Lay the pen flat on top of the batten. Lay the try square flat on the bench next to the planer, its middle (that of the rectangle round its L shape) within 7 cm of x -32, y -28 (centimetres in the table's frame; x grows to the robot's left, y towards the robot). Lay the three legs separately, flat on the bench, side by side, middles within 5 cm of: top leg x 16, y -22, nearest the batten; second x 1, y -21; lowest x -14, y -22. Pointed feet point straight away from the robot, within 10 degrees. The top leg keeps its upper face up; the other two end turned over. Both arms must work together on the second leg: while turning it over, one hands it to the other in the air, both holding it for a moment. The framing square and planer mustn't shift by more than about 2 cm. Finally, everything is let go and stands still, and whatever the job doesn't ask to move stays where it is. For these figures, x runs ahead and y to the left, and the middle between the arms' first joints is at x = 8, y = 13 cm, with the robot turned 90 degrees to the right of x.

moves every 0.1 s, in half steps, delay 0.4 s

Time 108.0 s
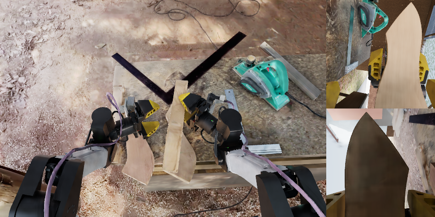C561 R514653341425505566503600496061 L497660333591503541496402518093

R497510490493498507490 L500486500506502499500
R497506492495500506490 L500488500
R497506492495500506490 L500488502
R497506492495500506490 L500490502
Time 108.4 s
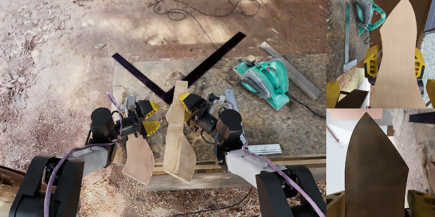C561 R514654341425505566502600495061 L497658332592501538495401515093

R499506492495500506490 L500490502
R499506492495500506490 L500490502
R499506492495500506490 L500490502
R499506492497500506490 L500492502
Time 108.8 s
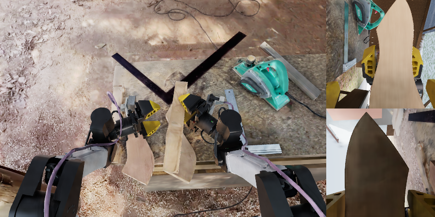C561 R513654341425505566502600495061 L497658332593501538495401514093

R499506492497500506490 L500490502
R499504494 L500492502
R498502496 L500492502
R498504496 L500492502
R498504496 L500492502
R498504496 L500492502
R498506496 L500492502
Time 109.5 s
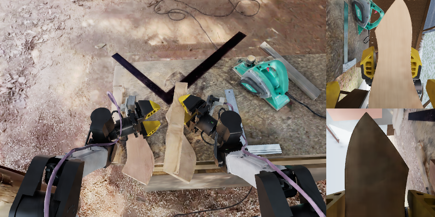C561 R513654340425505566501600494061 L498658332593500538495401514093

R498506496 L500492502
R498506496 L524482499510500499500
R498506496 L543472495514500498500
R498506496 L551466496519498496500
R498504496 L540470499517498496500
L532476506512494497500
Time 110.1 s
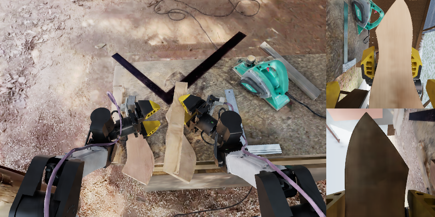C561 R513654340425504566501600495061 L497657332593500538495401513093

L529484509506494499500
L529490507504494498500
L530494505
L526500505
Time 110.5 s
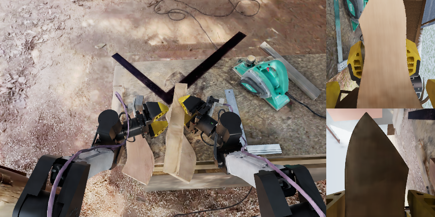C561 R513655339425504566500600493061 L505654330594496535494400506093

L521500508500494500500
L519502508500494500500
L521504508
L519506508
